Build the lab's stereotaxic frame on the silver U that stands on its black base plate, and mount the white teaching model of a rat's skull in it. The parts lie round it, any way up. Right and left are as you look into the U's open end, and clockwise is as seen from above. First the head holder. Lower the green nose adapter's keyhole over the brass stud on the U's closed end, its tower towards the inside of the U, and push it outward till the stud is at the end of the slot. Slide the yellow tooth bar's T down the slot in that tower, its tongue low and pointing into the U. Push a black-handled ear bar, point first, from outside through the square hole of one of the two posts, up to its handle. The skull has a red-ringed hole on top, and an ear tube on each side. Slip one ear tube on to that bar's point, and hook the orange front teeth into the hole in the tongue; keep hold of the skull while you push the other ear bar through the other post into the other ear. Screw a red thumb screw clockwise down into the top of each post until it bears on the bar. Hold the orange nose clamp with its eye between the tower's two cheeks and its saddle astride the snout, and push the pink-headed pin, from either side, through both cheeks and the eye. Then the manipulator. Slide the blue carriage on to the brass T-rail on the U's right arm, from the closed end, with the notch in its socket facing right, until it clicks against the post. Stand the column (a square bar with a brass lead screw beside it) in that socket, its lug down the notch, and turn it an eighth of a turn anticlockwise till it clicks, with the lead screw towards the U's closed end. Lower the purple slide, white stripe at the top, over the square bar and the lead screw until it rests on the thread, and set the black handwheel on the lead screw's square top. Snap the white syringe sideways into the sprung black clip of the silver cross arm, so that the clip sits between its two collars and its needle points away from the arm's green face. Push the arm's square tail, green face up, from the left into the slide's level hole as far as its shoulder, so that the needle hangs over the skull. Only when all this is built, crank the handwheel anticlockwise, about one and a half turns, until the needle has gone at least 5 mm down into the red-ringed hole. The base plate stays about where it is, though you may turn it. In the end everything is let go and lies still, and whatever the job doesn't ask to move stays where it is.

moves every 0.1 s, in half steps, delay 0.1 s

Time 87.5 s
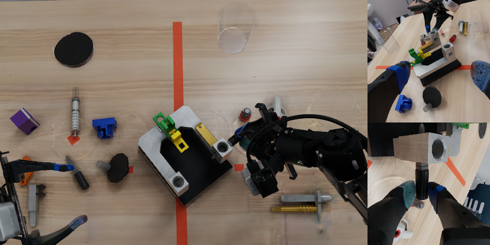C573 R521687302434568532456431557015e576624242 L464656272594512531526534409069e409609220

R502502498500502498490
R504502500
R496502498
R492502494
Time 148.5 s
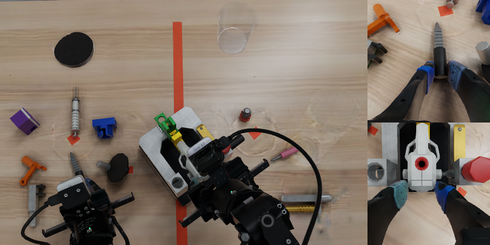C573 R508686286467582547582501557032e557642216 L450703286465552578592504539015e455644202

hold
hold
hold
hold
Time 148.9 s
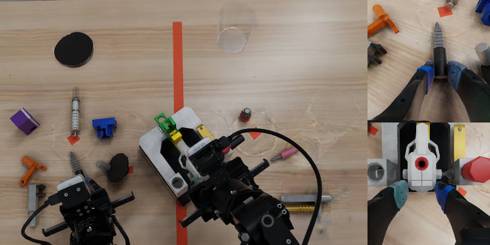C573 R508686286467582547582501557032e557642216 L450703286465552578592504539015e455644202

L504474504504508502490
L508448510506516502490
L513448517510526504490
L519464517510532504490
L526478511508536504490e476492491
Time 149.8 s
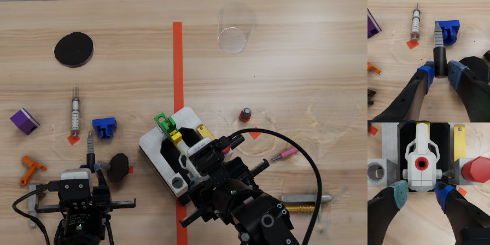C573 R508686286467582547582501557032e557642216 L458691291495542590600506503015e445641199

L535486490504538502490
L535486486504538502490
L533488481502538502490
L535490476500538502490
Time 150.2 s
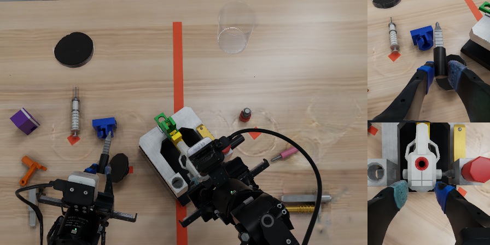C573 R508686286467582547582501557032e557642216 L465688290518540590597507477015e438639199

L533492471500536502490
L534494465500536502490
L532496461498538502490
L530496457496538500490
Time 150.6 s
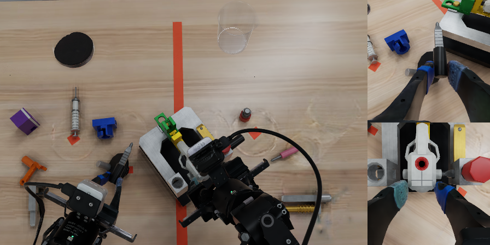C573 R508686286467582547582501557032e557642216 L471687284540540582588509453015e432635200

L528496455494538500490
L524498449492536502490
L520498451492534502490
L514498465496522500490
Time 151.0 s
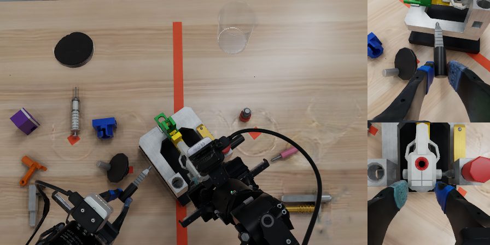C573 R508686286467582547582501557032e557642216 L477686275559544567573507432015e426631201

L511498470496516500490
L511500470494518500490
L509500470494518500490
L507500476496514500490
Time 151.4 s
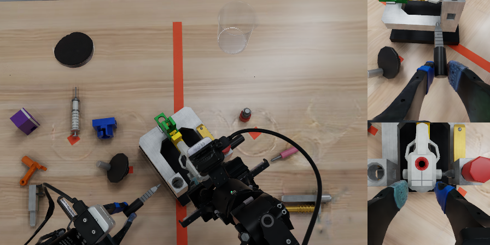C573 R508686286467582547582501557032e557642216 L479686269567546557563504423015e423629201

L507498484498508500490
L510498494498506500490
L514498499
L516498503500504498490
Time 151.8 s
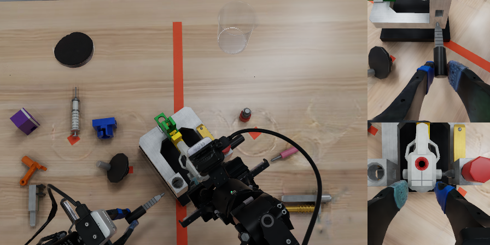C573 R508686286467582547582501557032e557642216 L480686267570548553559503419015e422628202

L518498503500504498490
L512500501
L506502498
hold
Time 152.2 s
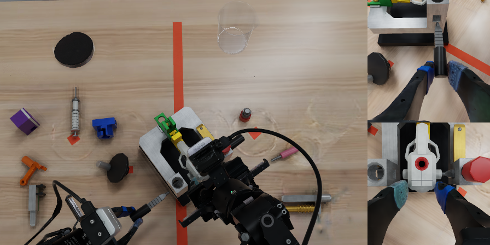C573 R508686286467582547582501557032e557642216 L482686267571547552557503418015e423629203

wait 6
L502498506500498502490
L501498512
L503496512500496500490
L505496512
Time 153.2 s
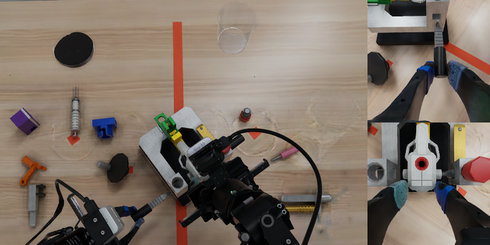C573 R508686286467582547582501557032e557642216 L483687268571549551557503418015e423630203

L508496510
L512496511500498500490
L514498509
L500500500500500500490
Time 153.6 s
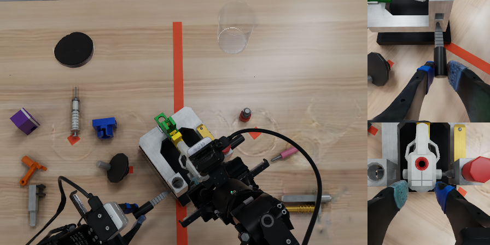C573 R508686286467582547582501557032e557642216 L483688269569552551558503419015e424631204

L500500500500500500490
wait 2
L502494506
L504488508502498498490
L505484512
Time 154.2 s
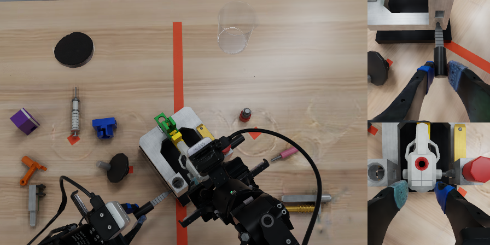C573 R508686286467582547582501557032e557642216 L483688269568553551558503419015e424631204

L507482512504498496490
L500500500500500500490
hold
hold
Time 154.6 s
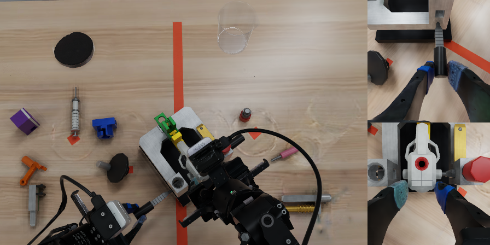C573 R508686286467582547582501557032e557642216 L483688269568554550558503419015e424631204

L500496504
L502492508
L504488510504498498490
L505484512
L506484510
L500500500500500500490
hold
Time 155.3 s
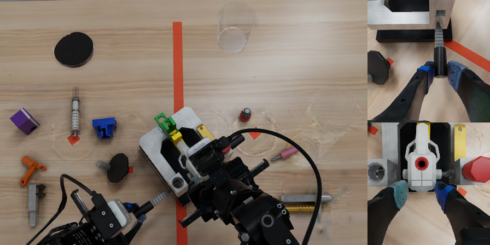C573 R508686286467582547582501557032e557642216 L483688269567555550558504419015e424631204

hold
hold
hold
L504494502
L508490502502498496490
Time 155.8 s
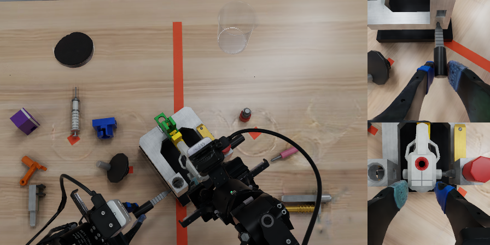C573 R508686286467582547582501557032e557642216 L483688269567554550558504419015e424631204

L512486503502498494490
L516482505504498492490
L520478505504498490490
L520476507506500490490
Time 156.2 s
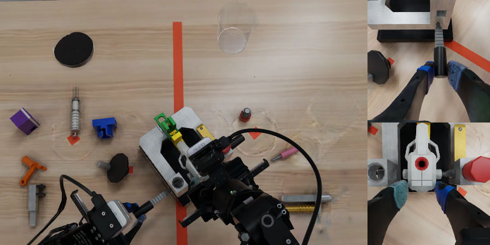C573 R508686286467582547582501557032e557642216 L483688269566555551559504419015e424631204

L522478507504500490490
L500500500500500500490
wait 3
L504494504502500498490
L506488506504500496490
L510484508504498494490
L510482510504498492490
L513478513506498490490
L517474515509498488490
L517472515509498488490
L520476511506498490490
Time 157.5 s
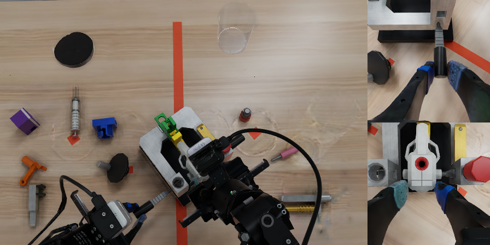C573 R508686286467582547582501557032e557642216 L483688269566554552559504419015e424631203

L522478509504500490490
L522478509504500490490
L522480509504500490490
L522480511504500490490
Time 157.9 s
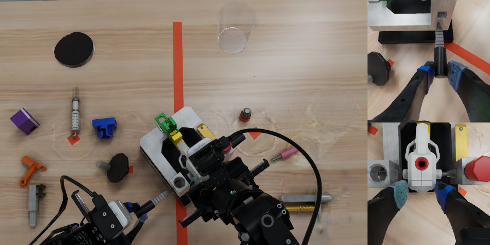C573 R508686286467582547582501557032e557642216 L484688269567554552559504420015e424631203

L500500500500500500490
L500500500
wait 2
L506494502502498498490
L510490502504496496490
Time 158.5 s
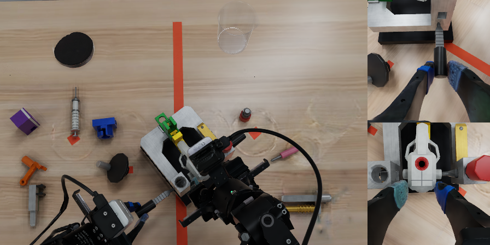C573 R509686286467582547582501557032e557642216 L484688269567553552559504420015e425631203

L512486503504494494490
L516482505504494492490
L520478505506496490490
L522478507506498490490
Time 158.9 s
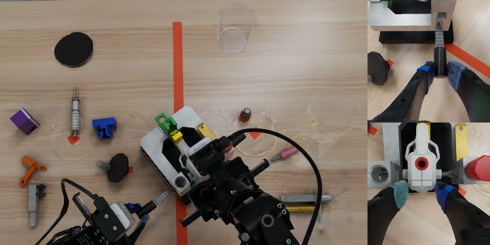C573 R509686286467582547582501557032e557642216 L484688269565553554562505422015e425631202

L522480507504500492490
L522480509504502492490
L522480509504502492490
L522480511504500492490
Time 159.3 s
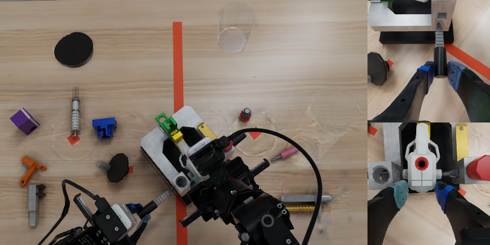C573 R509686287467582547582501557032e557642216 L485688269565553555562505422015e425631202

L500500500500500500490
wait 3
L506494502500498498490
L510490502502498496490
L512488501
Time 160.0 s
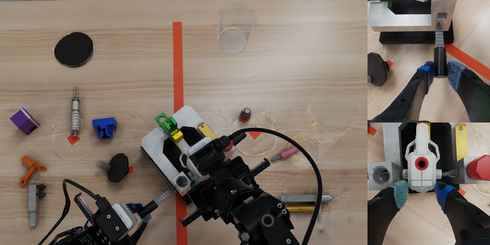C573 R509686287467582547583501556032e557642216 L485688269564553555562505422015e426632202

L516486503502498494490
L520482505502498494490
L522482505502498492490
L500500500500500500490
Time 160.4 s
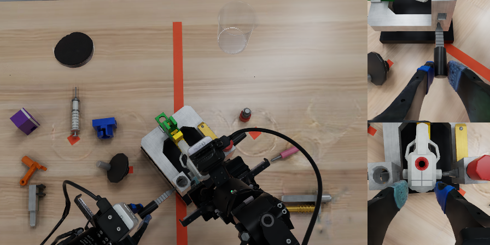C573 R509686287467582547583501556032e557642216 L485687269563554556563505423015e426631202

L500500500
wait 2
L506494502
L512490505502502498490
L514488505
L500500500500500500490
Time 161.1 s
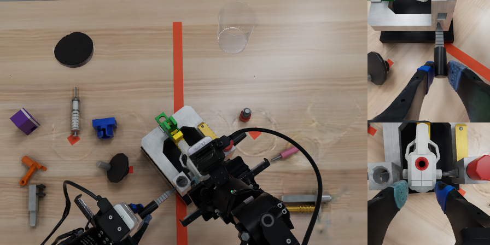C573 R509686287467582547583501556032e557642216 L485687269563554556563506423015e426631202

hold
hold
hold
hold
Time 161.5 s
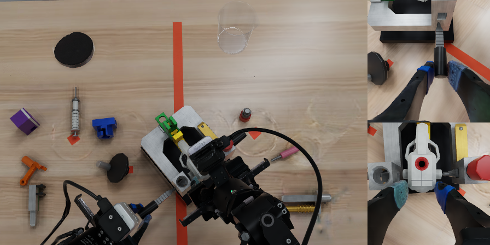C573 R509686287467582547583501556031e557642216 L485687269563554556563506423015e426631202

R506500502 L496500498
R510498504500500498490 L490500494
R514498507502500494490 L488502491498500502490
R512500507 L492500492500500500490
R514500505502498494490 L494500494
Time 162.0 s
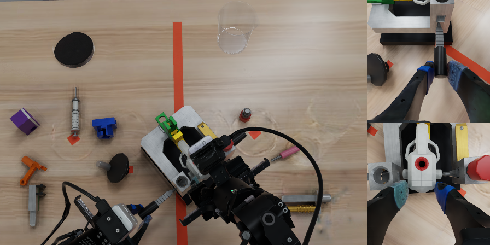C573 R509686287467582547582501557031e557642216 L485686269564552556563505423015e425631201

R514500507 L492502490500500500490
R516502507502498496490 L492500490502502498490
R516502509 L496506492
R516500509502498496490 L500512494496502504490
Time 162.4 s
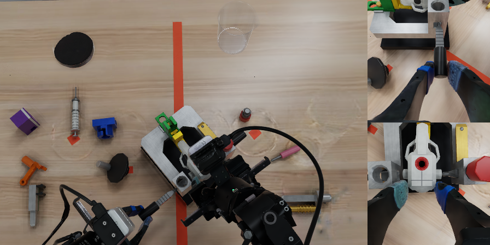C573 R509686287466582546581501558031e557642216 L486684268567547558563505423015e425630200

R516500509 L502512496494502504490
R516500509502498496490 L500512498496500506490
R516500511 L498510498
R518500511502498496490 L498510496
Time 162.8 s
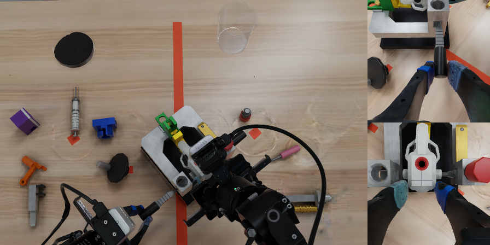C573 R509686287465582545580501560031e558642217 L486685268567548557563505422015e425630201

R516498509 L496510496
R516500509 L496510496
R516500509 L496510496
R516500509 L496508498
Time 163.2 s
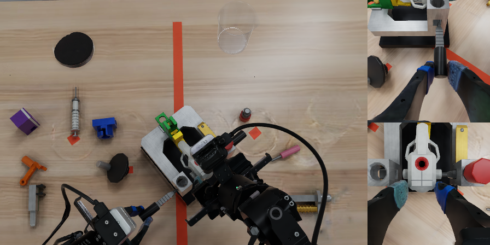C573 R509686287464582544579501562031e559642217 L486685268566549557563505422015e425631201

R514500507 L498504498
R508500506
R506500504
R506500504
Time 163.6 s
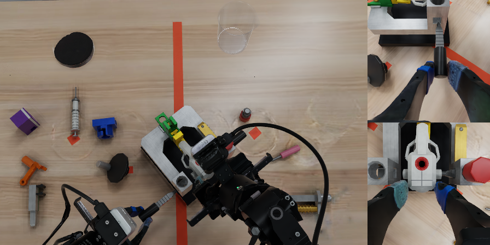C573 R510686287464582544578501562031e559642217 L486686268566550556563505422015e425631201

R504500502
R504500502
R504500502
R504500502
R504500502
R504500502
R504500502 L498500504
R504500502 L496500508500498498490
R504500502 L500500508
L506500506500502500490
L510498506
L510498506
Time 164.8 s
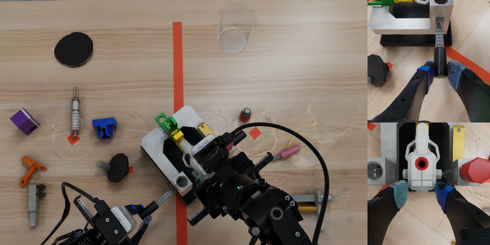C573 R510686288465582545579500562031e559642217 L485686269565551556563505422015e425631201

L500500500
L500500500
hold
hold
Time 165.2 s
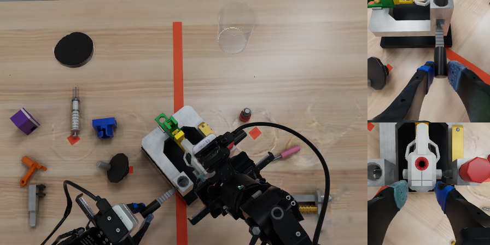C573 R511686288465582545579500561031e559642217 L486686269566550556563505422015e426631202

L502500498
L504500496
L506500496500498500490
L508500496
L508502500
L506502502
L506502502
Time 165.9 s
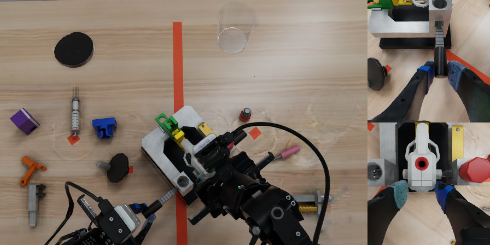C573 R511686288465582545579500561031e559642217 L487686269565550557564505423015e426632201

L506502504
L506502504
L504500502
L504500502
